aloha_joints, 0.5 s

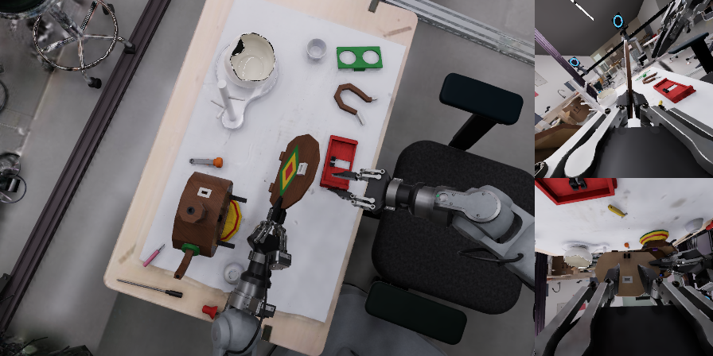R joints 34 -42 -88 122 -117 12 24, 346 -412 173, 80 32 -50, -34 94 7, 35. L joints 42 -81 27 -92 9 -1 17, 412 -309 156, 34 -94 -7, -82 -26 -50, 6. Camera 399 -233 1037, 8 -11 -99, -78 -62 1
[0.727, -1.413, 0.471, -1.600, 0.150, -0.020, 0.300, 0.06, 0.600, -0.732, -1.542, 2.137, -2.043, 0.217, 0.423, 0.34]

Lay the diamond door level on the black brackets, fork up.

[0.738, -1.418, 0.465, -1.600, -0.078, 0.048, 0.291, 0.00, 0.646, -0.642, -1.622, 2.116, -2.028, 0.205, 0.337, 0.36]
